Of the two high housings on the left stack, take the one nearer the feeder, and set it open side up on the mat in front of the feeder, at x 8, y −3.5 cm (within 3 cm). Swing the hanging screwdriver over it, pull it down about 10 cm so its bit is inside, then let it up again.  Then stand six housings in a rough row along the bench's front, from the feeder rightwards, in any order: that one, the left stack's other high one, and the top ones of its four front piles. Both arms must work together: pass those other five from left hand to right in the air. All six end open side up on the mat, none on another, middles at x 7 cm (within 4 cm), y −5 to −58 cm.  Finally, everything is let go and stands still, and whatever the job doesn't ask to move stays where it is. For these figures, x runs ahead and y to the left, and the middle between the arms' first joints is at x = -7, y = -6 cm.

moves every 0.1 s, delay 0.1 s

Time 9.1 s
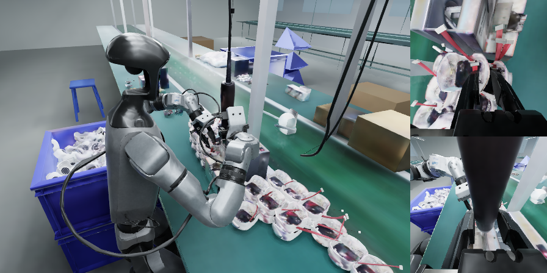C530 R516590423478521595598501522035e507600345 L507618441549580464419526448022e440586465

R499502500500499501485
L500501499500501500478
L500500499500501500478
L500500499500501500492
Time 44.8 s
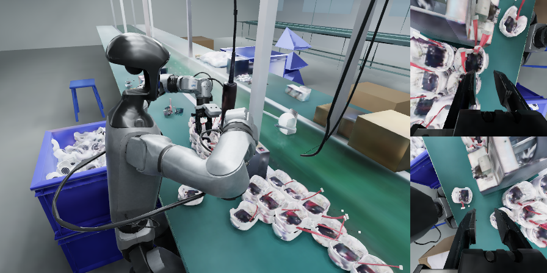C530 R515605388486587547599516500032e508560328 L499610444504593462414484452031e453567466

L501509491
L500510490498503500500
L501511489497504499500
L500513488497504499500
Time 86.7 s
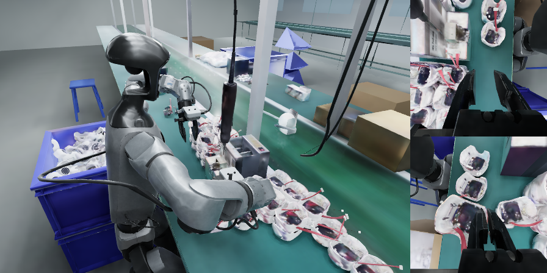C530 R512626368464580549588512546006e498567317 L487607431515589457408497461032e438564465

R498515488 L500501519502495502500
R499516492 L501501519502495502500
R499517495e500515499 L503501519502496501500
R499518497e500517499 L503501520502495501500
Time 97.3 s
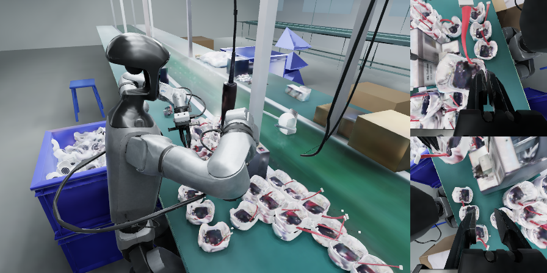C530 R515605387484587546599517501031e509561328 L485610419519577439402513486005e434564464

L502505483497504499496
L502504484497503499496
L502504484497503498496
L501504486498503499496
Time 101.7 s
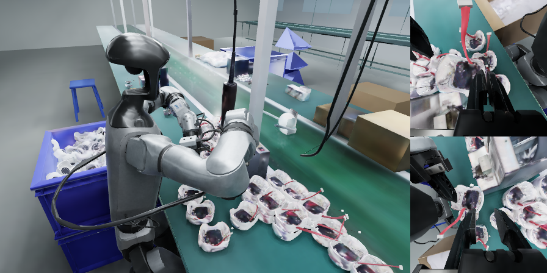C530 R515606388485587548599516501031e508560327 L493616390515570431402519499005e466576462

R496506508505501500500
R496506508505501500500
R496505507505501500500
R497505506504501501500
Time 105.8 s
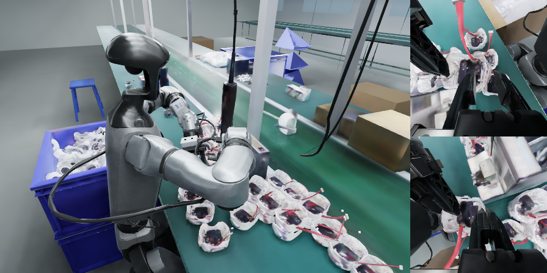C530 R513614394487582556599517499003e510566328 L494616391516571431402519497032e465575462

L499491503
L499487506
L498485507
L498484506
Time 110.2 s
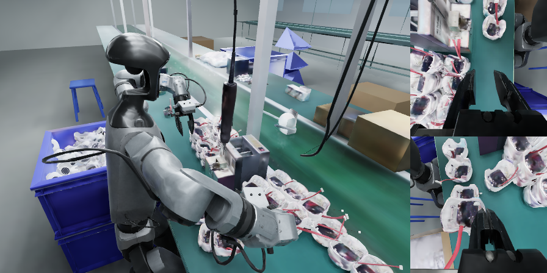C530 R522623347480579558598513516003e493560315 L484606440519588455408500461032e428561461

R500507487 L498502517502493504500
R500511489500500500498 L499502517503492504500
R500514488 L500502518503492504500
R500514487 L500501519503492504500
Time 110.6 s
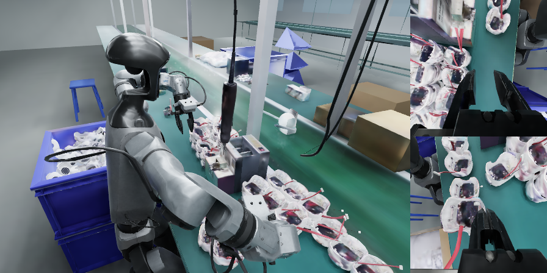C530 R523626344480578559598511517003e494563315 L483607445518589459411497455032e429561462

R499515485 L500501519503492504500
R499514486 L500501518503492504500
R499515489 L501502519504491505500
R499517492e499515498 L502502520505490505500
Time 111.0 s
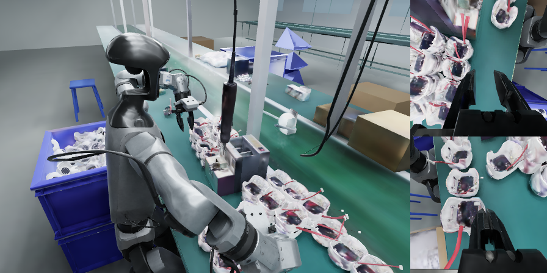C530 R523631341480578559598511518003e495567315 L483607450516592463414495448032e430561462

R499518494e499517498 L502502522505490506500
R502515496 L501501520504490505500
R506509498 L502501520505490505500
R501510496 L502501520505490505500
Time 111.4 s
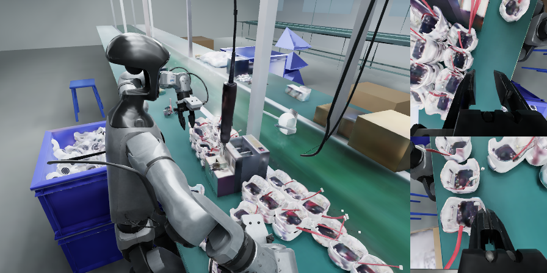C530 R522636341480578559598512518003e496572315 L484608455513594469420492440032e433562463

R500507495 L504501521505489505500
R499505496 L504500521505489505500
R498504496499501500529 L504500520506489505500
R498504496499501500530 L503501521506488505500
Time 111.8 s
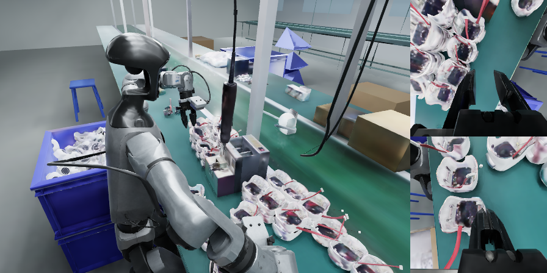C530 R523637340480579559598511518011e496573315 L486608460510596475427490433032e437564465

R498503496499501501521 L503502520506488505500
R499502496 L503502519505488505500
R499502497 L502501515504491504500
R499497498 L501501513504492504500
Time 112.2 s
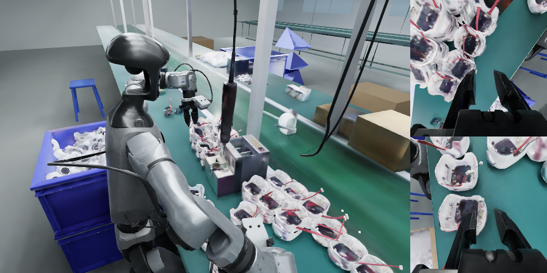C530 R523638340481579558598511517031e496573315 L487609465507598482435490425032e441565465

R499493498 L501501512503493503500
R500490499 L502501511503493503500
R500491499 L501500511503494502500
R500491500 L501500509503495501500
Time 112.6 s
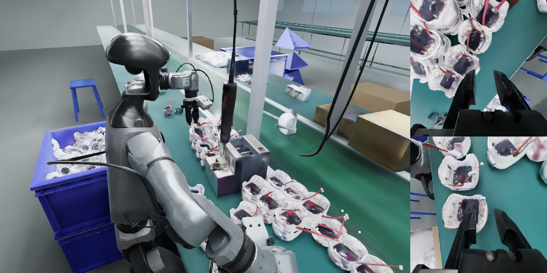C530 R522636339480579558598512517031e495571315 L488610468504599485439490422032e443565466

R501491500 L500500507502496501500
R501492500 L500499506501497501500
R502493500 L501499505501497501500
R502493500 L501499505502497500500e501493499
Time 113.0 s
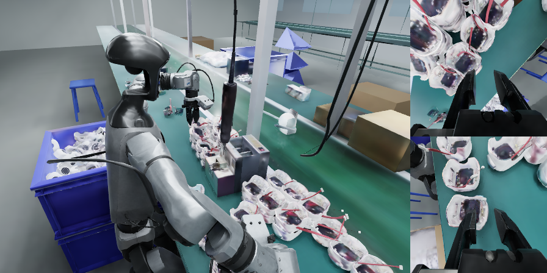C530 R522634339480579558598512517031e495570314 L488610469503599486441490420032e444565466

R502493500 L500500505502497500500e501492499
R502492500 L497502504500496501500
R502492500 L495506504500496503500
R502492500 L499502505500497501500
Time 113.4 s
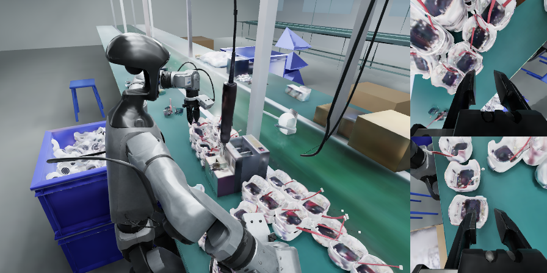C530 R522632338480579558598512517031e495569314 L488610469502599486442490419032e445563466

R502493501 L502498505
R502493501 L502498504501498500500
R502493501 L501499503
R502492500 L501499504
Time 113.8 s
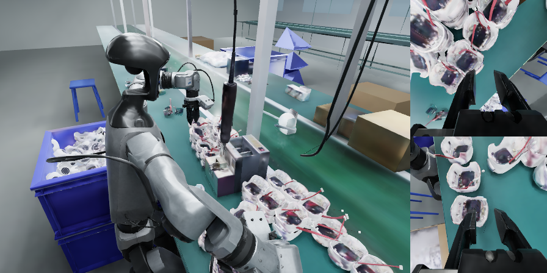C530 R522630338480579558598513517031e494567314 L488610470502599487443490418032e445563465

R502493500 L501499504502498500500e502493498
R502495501 L501499504e502493498
R502496501
R502497501 L497504501
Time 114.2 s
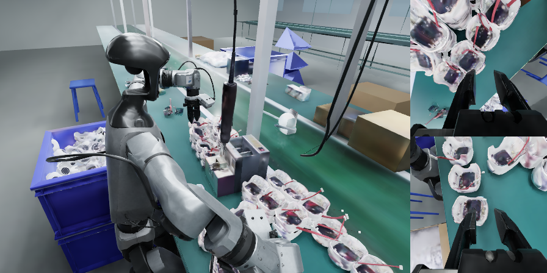C530 R522629338480579558598513517031e494567314 L488610471502599488444491417032e445562465

R502497501
R502497501
R502498501
R502499500
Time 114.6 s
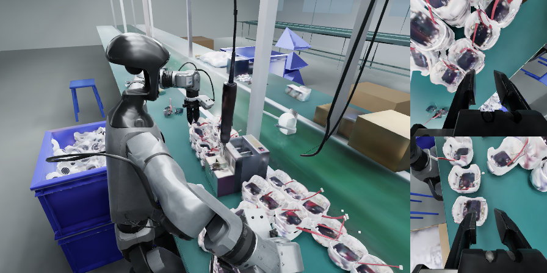C530 R523629338480579558598512517031e494566314 L488610471502599488444491417032e445562465

R501499500
hold
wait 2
R500499506 L501504500499503499500
R499498512499501500500 L501508499497507497500
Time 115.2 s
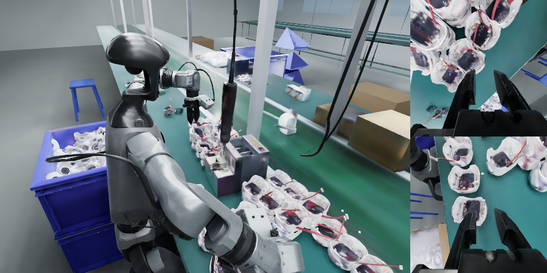C530 R523628339480579558598512517031e494566314 L488610471502599488444491417032e445562465

R498498516 L501511498496509496500
R497499511498501500500 L502506499497507496500
R498500511498501501500 L503506499498507496500
R498499513 L502508499497507496500
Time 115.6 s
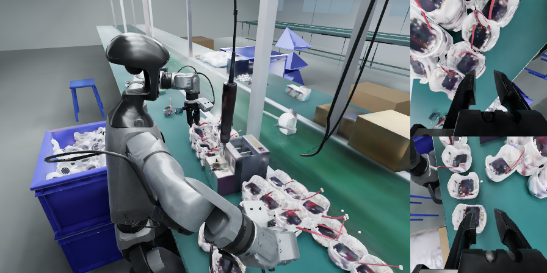C530 R522627343481579558598512515031e494563315 L489613471504599485437491423032e444563465

R498499516498501501500 L501510498496508496500
R498499514 L502509498497508496500
R498498514498501500500 L501510499498505497500
R498497515497501500500 L500513499499502498500
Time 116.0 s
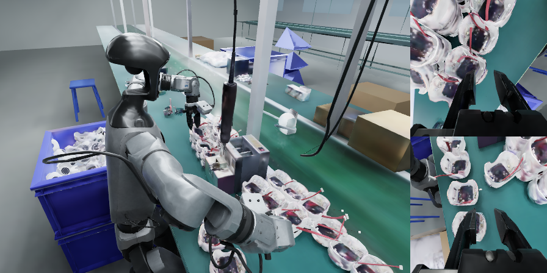C530 R522626349482580557598513513031e494562315 L489617470506598481430491429032e443564466

R498498511 L499511499
R497498511 L499509499
R498497511 L499509498
R498496514498500500500 L498507498
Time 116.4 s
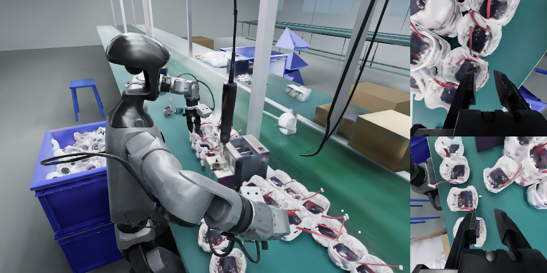C530 R522625353482581555598514512031e493560315 L489621470507598481430491429032e443565466

R498496515 L499504497
R498496515498501500500 L499501497499501500468
R498495515 L499501498499501500468
R498494515499501500500 L498501498499501500482
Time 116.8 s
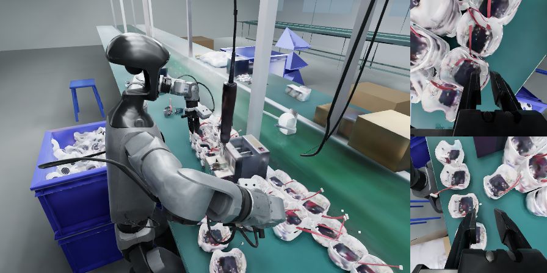C530 R521624358483583554598514510031e494559315 L489621469507597479429490430005e443565466

R497493515499501500500 L498501501
R496492515 L498501501
R496492514498501500500 L499501501
R497493512 L500494501
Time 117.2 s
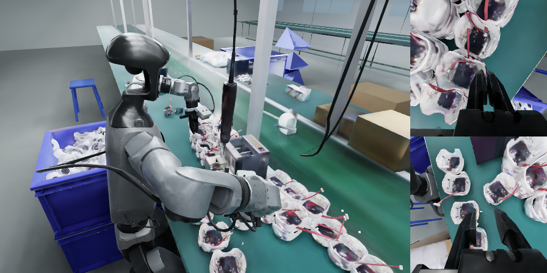C530 R521621362484583553599514508031e494559316 L489622469508597479429491430005e443565466

R498495510 L501489500
R498496509 L502484500
R498496509 L504481498
R499497507 L504486498
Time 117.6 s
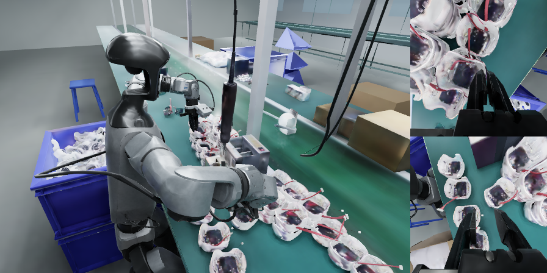C530 R520619365484584552599515506031e494558316 L489618469507598480430490429005e443564466

R499497507500499500500 L502487495
R499497508 L501487493
R498496508 L501483491
R498496509500500500500 L500483490499502499496
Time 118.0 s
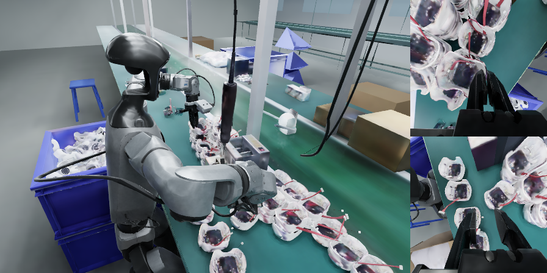C530 R520618366484584551599515506031e495559316 L489614468507598480430491429005e442563465

R498496509 L500483490
R498496509 L500483490
R498497507 L501487492
R498495509 L499492489497506496496
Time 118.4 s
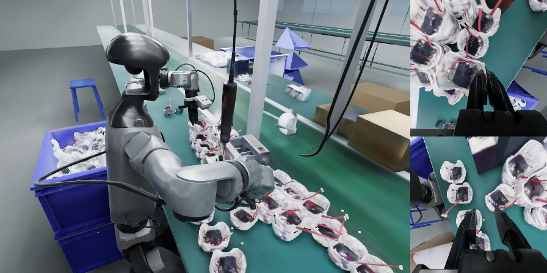C530 R519617368484585551599516506031e495559317 L489609465507598479430490430005e441562465

R498493513499500499500 L497495485495511493496
R497492514 L496495482493513492496
R496492514 L497497480494513493496
R497492513499500500500 L497498480495511494496
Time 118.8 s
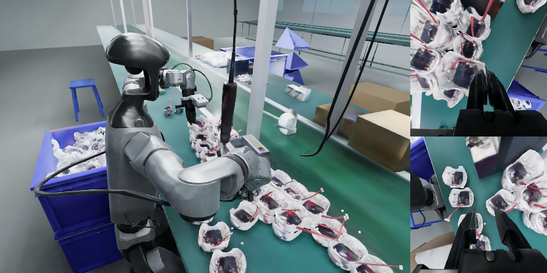C530 R518615372484585550599516505031e497560317 L487608462512596473422492438005e436562464

R497492515 L496499479495510494496
R496492514499501500500 L495499479494510494496
R497493512 L496499482495509495496
R497493512499500500500e511509507 L496499482495509495496
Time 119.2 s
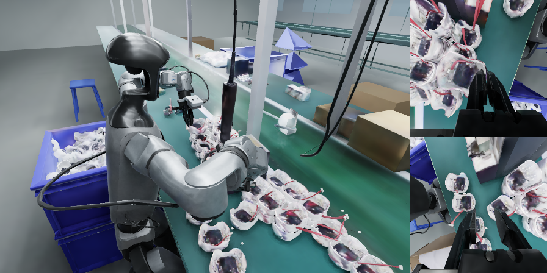C530 R517612377484586549599516503031e500562319 L485607456515593468416495445005e432562463

R497492513498500500500 L495500481495509496496
R498490515 L493501480494510496496
R498490514 L493501479494510495496
R498493511499501499500 L494501482495509496496
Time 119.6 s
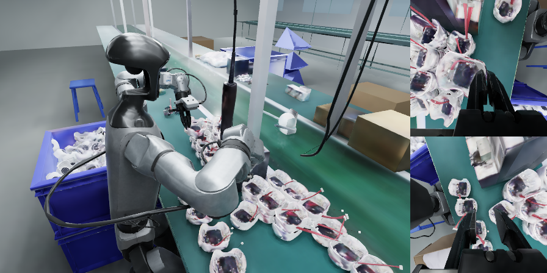C530 R516609382484586548599517503031e504564322 L483608451517591462412497453005e429562462

R499493510 L495501481495509496496
R499493511499501499500 L496501480494509496496
R499492512 L495501479494509495496
R498493512499501500500 L495501479494509495496
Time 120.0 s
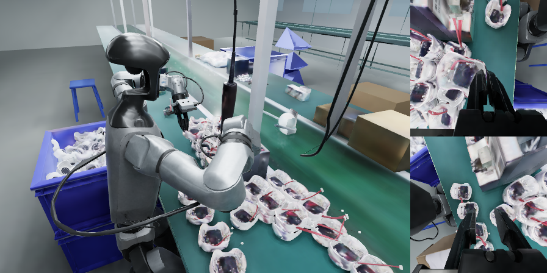C530 R515607385485587547599516502031e507564326 L481608446519588457408501461005e426562460

R499494509 L495501482494508496496
R500496506 L497501481495507497496
R501498503e499493501 L499501480495506498496
R501498503e498492500 L500501478495506498496
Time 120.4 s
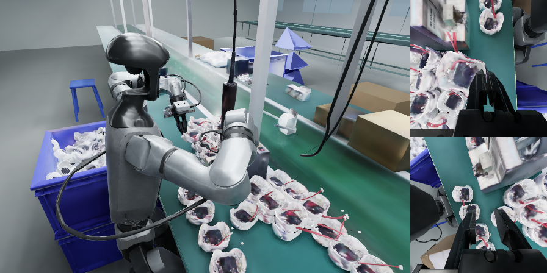C530 R515605387485588546599517500031e509564328 L480608442520586452406504467005e424562460

R500500503 L500502478495507498496
R500501503 L500502477495507498496
R501499503 L500502478495506498496
R502499502 L500502479495506498496
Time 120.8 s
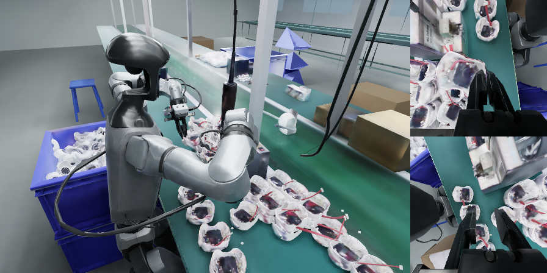C530 R514606387484588546598518501031e509562328 L481609436520583449404507473005e425562460

R501499502 L501502479495506498496
R501499502 L502502479495506499496
L502502478496505499496
Re498494499 L501502479496505499496
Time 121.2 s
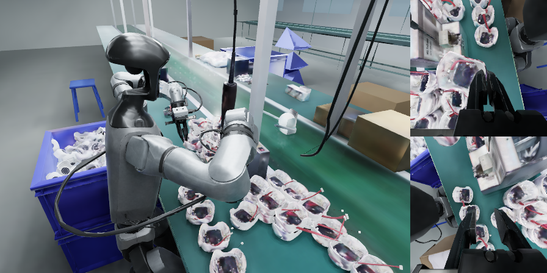C530 R514605387484587546599517501031e509562328 L482610430520581445403509478005e427562461

Re498493499 L501502479496504499496
L502502479495505499496
R498502499 L502502479495505499496
L501502482496504500496
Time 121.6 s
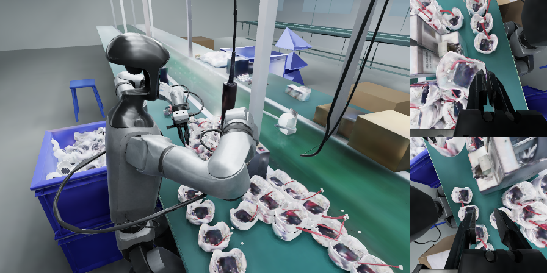C530 R515605387485587546599516501031e509561328 L484610424520579442402512482005e430562462

L500502482496504500496
L500502481496504500496
L501502480496505499496
L501502480496505499496
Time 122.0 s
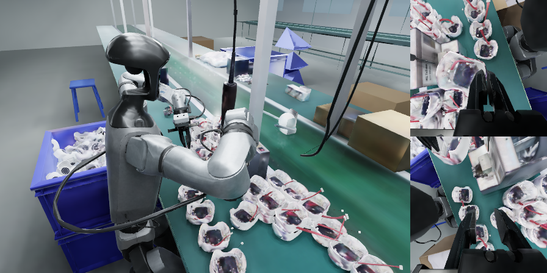C530 R515605387485587546599516501031e509561328 L485611419520577440402514486005e434563464

L501502480496505499496
L501502480496504499496
L501503479496504499496
L499502483496504500496
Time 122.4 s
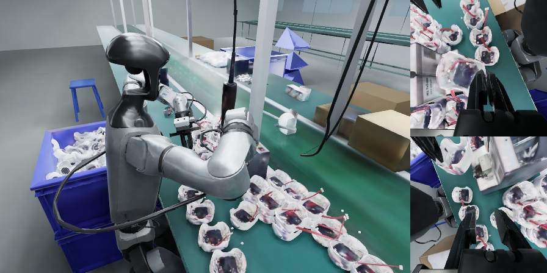C530 R515605387485587546599516501031e509561328 L487612413520575437402518491005e439563465

L500502483496503501496
L501502483497503501496
L501503481497503501496
L502503481498502501496
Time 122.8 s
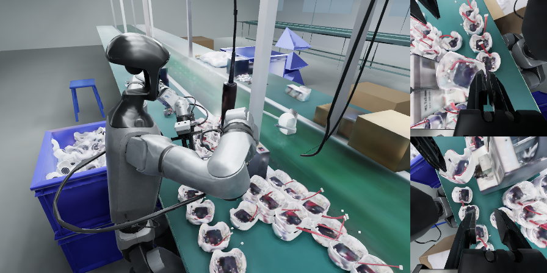C530 R515605387485587546599516501031e509561328 L488613408518573434402518493005e445564466

L502502481498502500496
L502502482
L502501483498502500496
L501501485498502500496
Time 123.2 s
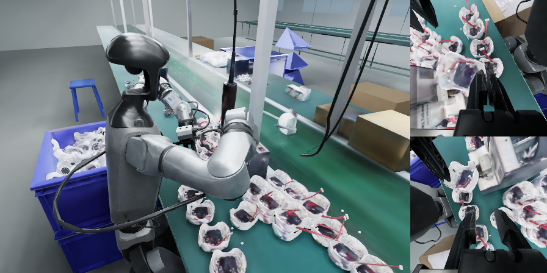C530 R515605387485587546599516501031e509561328 L490614402518572433402519495005e451565465

L502500487
L502500488
L502500488499502501496e514507498
Re498495499 L501500489e512507498
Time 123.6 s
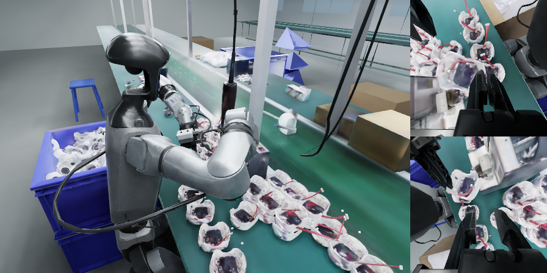C530 R515605387485587546599516501031e509560328 L491615398517572433402519496005e456566465

Re498495499 L502500490
L503499491
R498502499 L501500492498501500496
L501500492
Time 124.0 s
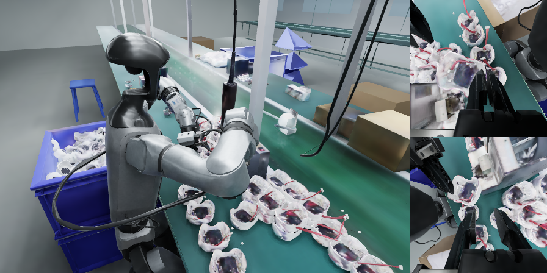C530 R515605387485587546599517501031e508559328 L492615396516572432402519497005e460568464

L501499492
L500499492
L500499494
L500499494
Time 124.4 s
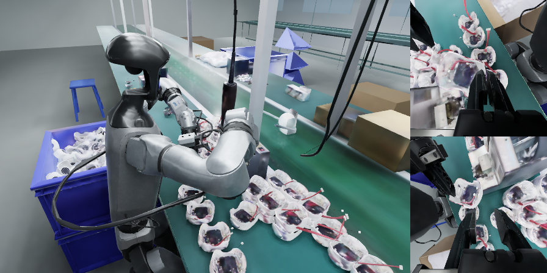C530 R515605387485587546599517501031e508559328 L492616394516571432402520497005e462569463

L500499493
L500499493
L500499493
L501499493
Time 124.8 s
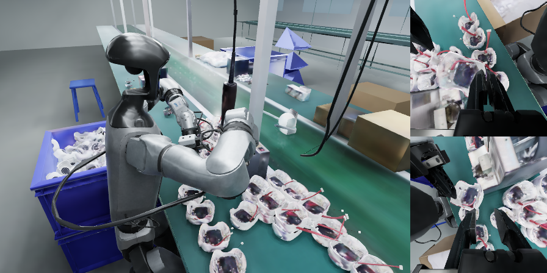C530 R515605387485587546599516501031e508559328 L493616392516571432402520497005e464569463

L501499493499502500496
L501499493
L500499494
L499499495
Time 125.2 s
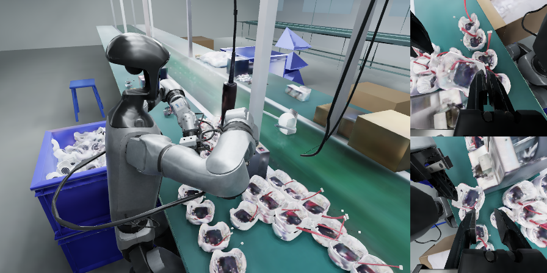C530 R515605387485587546599516501031e508559328 L493616391516571431402520498005e466569462

L499498497
L498498497
L498498497
L498498497
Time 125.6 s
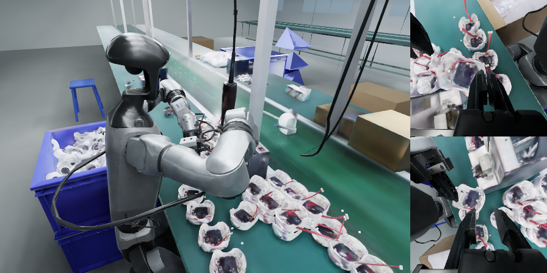C530 R515605387485587546599516501031e508559328 L494616390516571431402520498005e467569462

L499498498
L499499498
L499499499
hold
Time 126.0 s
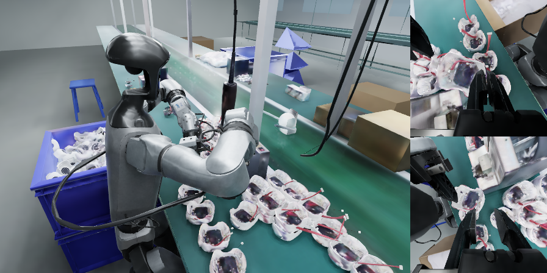C530 R515605387485587546599516501031e508559328 L493616390515571431402520498005e467569461

hold
hold
hold
R499504503502501500500
R497507506503502500500
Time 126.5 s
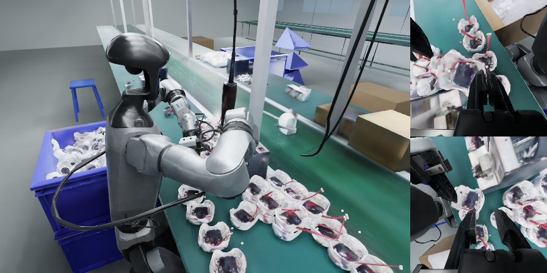C530 R515605388485587547599516501031e508560328 L493616390515570431402519499005e467569461

R496508507504502500500
R496507507504502500500
R497507506504502500500
R498507505503502500500
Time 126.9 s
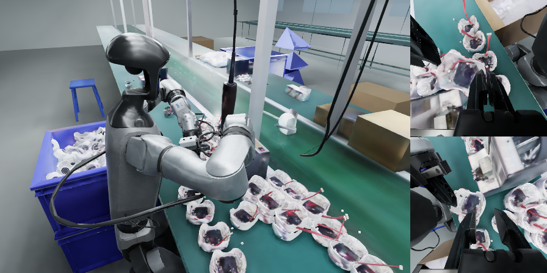C530 R514608390487585551599516499031e508561327 L493616390515570431402519499005e467569461

R498507505502502500500
R498506505502501500500
R497505504
R498505503
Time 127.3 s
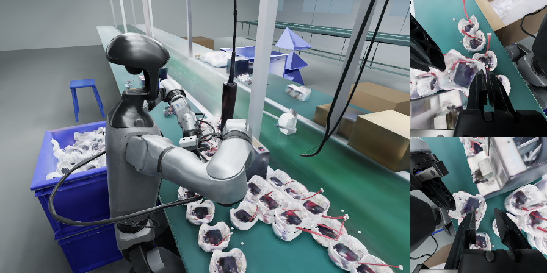C530 R513610391488584553599516498031e508562327 L493616390515570431402520499005e467569461

R498505502
R498506502
R498506502
R499506502
